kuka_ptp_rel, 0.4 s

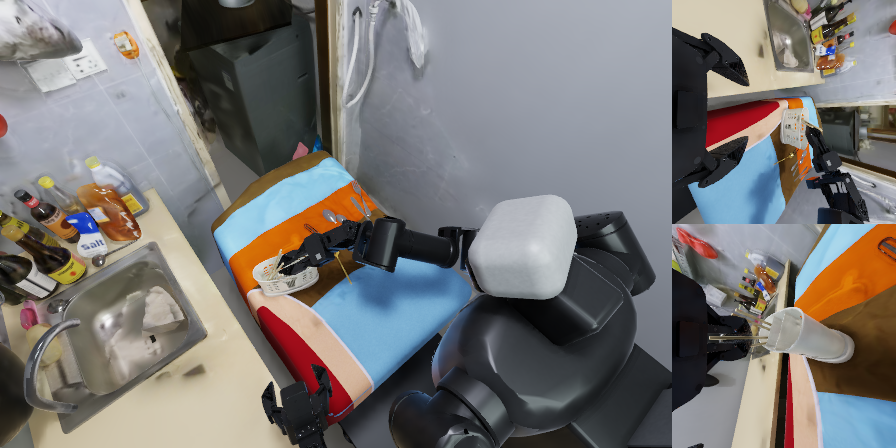R joints -37 0 47 -95 -168 -50 -39, 511 211 165, 36 75 -55, -93 26 -26, 5. L joints 57 7 50 -162 28 50 -33, 263 338 179, 77 -21 -60, -27 -96 -1, 92. Camera 84 341 1032, 44 -34 -83, -61 -79 0

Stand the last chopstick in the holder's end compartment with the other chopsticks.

R: PTP_REL {A1 -0.61, A2 -1.29, A3 0.35, A4 -3.66, A5 0.18, A6 -2.96, A7 -1.05}
R: GRIP(19.9)
